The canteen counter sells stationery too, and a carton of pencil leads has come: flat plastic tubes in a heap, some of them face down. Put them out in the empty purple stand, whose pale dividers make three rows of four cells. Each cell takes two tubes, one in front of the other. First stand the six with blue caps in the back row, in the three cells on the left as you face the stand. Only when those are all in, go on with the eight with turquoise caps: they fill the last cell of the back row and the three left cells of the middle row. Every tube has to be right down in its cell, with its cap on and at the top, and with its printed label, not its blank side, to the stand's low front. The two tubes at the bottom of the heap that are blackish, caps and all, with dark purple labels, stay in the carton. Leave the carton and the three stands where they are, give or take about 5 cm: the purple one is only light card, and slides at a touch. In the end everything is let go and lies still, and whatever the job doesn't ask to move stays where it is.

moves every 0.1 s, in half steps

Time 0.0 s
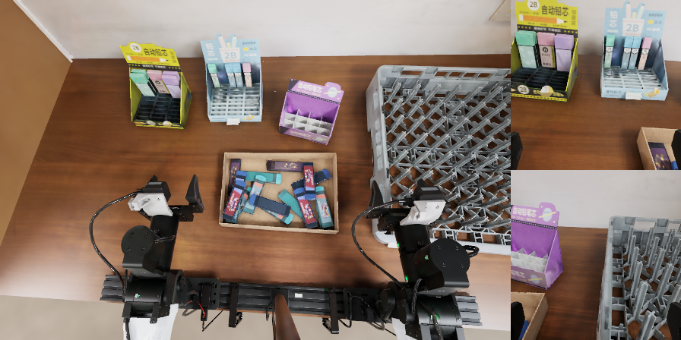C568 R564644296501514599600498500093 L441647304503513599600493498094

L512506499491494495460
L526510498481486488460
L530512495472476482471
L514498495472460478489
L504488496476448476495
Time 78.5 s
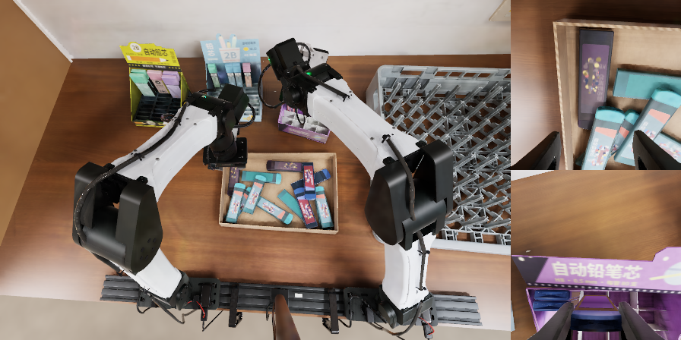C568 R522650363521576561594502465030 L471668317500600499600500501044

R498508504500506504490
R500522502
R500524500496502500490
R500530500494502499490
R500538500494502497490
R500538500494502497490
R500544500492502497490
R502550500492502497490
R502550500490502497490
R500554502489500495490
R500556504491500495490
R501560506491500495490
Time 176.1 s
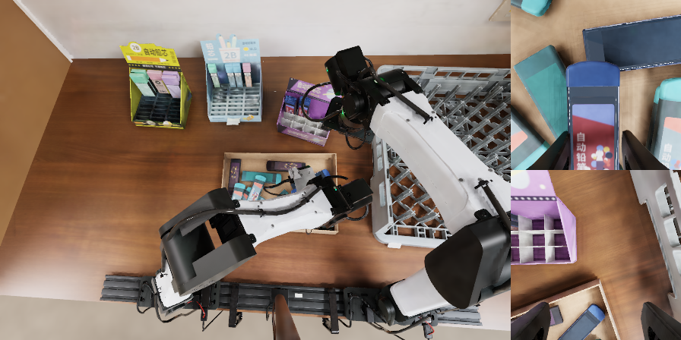C568 R542646332513593535591502459060 L516682294486594532596504528030

R433492472477504536500 L480422504510514495490
R433492472477504536500 L474428502518526498490
R433492472477504536500 L464442499522538504490
R433492470477502534500 L458456500525546510490
R431492468475502534500 L458458500525550510490
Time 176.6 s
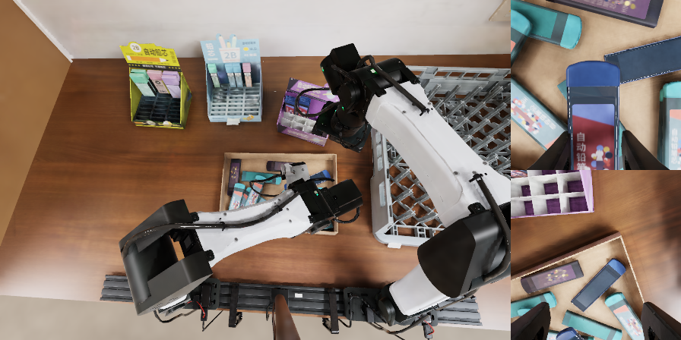C568 R534647324498598517589510455060 L510672295492590543599502514030

R431492466475502534500 L458458500527554510490
R433490466475504536500 L454460500527554512504
R432490464473504537500 L449462497527554514500
R432488464473504537500 L449464497528556516490
R430490464473504535500 L449466497528556518490
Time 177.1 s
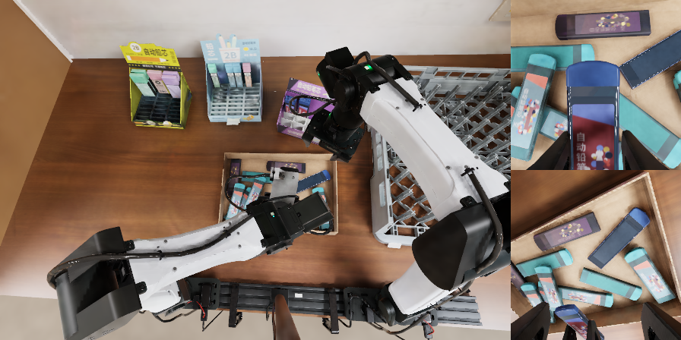C568 R525648317481598501585517450060 L502666295505581558599505484030

R430488464473504535500 L455464494528556518490
R432488462471502535500 L459464494528554520504
R434486462471502535500 L469460493528554520490
R434486462471504535500 L475460492528552520493
R445486473480502528500 L483472493522538516493
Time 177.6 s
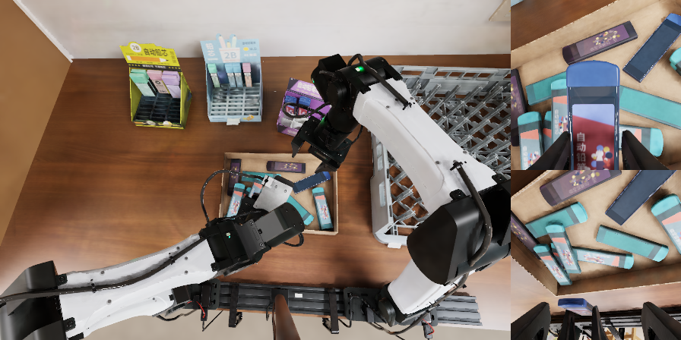C568 R517647310465593486581522445060 L496659293520572567588517456030

R451490472480502524500 L489472493519534514493
R457498470480502520500 L495474492517532512490
R459502470480502518500 L497472492517532509490
R465504471481502514500 L499476492515526507490
R470504475485500511500 L499488492509518505490
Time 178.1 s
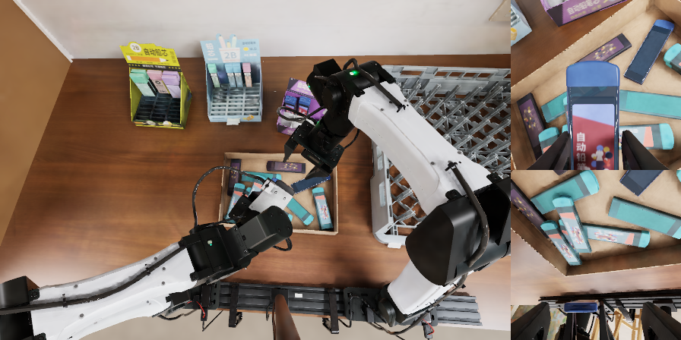C568 R512647306457588480578525443060 L495654293526567570580526445030

R472506476489500509500 L499496494504512504490
R474506478491500507500 L499500494502510502490
R474504478493502507500 L499500494502508500490
R474502478495502507500 L499500494502508498490
R480496482495502507500 L499498494502506498490
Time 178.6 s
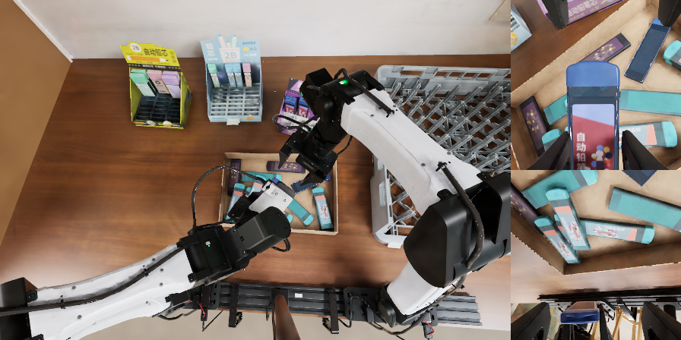C568 R509650304457587477578523442060 L495654292527566570577529443030

R485488485497500506500 L501498494
R487482489499500506500 L502500496
R487482489499500508500
R487484489499500506500
R487484489499500506500
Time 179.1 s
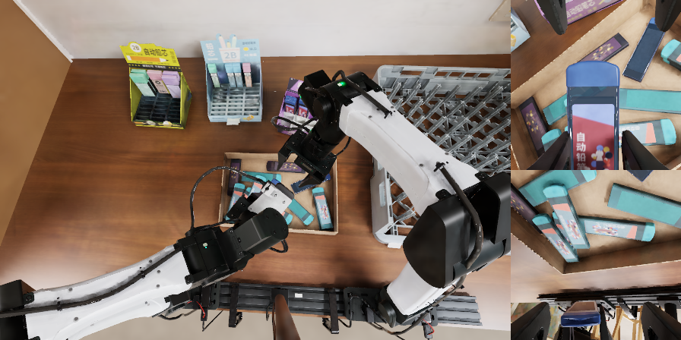C568 R508651303456587476578523442060 L495654292528566570577529442030

R489484491499500506500
R493486495
R496488498
R498490500
R500494500
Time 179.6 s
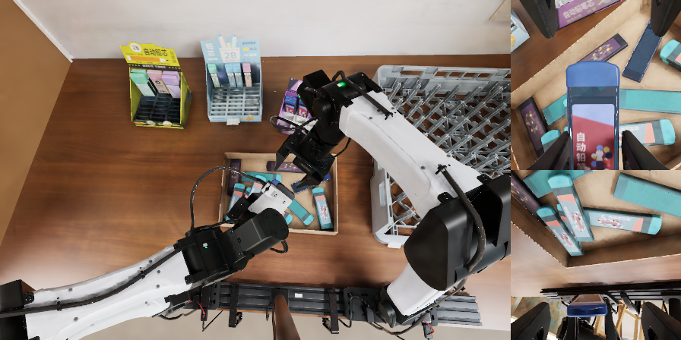C568 R507649302454585476577525441060 L495654292528566570576528442030

hold
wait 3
R491502495500500502500
R485506489
R478510482501500506500
R478516480
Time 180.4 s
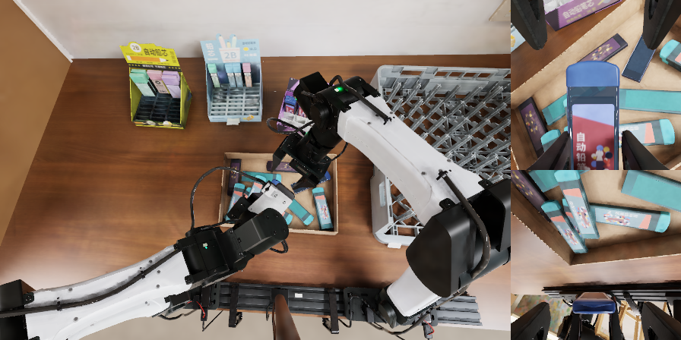C568 R504649301452585478577528442060 L495654292528566570576528442030

R482516482496500504500
R491512487
R493512489
R493514487
R491516485500502498500
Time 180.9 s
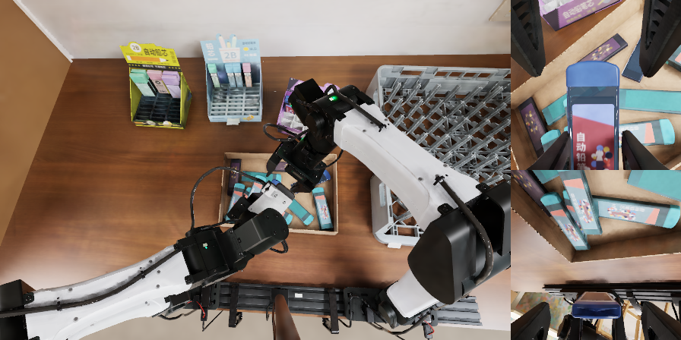C568 R502650299451584477576529443060 L495654292528566570576528442030

R491516485
R495512490
R502512498
R504512502
R504512502
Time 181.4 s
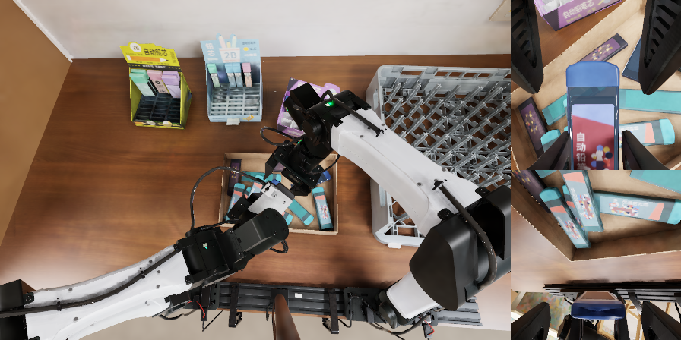C568 R500651297451584478576529442060 L495654292528566570576528442030

R504510502
R504512502
R504512502
R504510500
R504510500
R504508500
R502506502
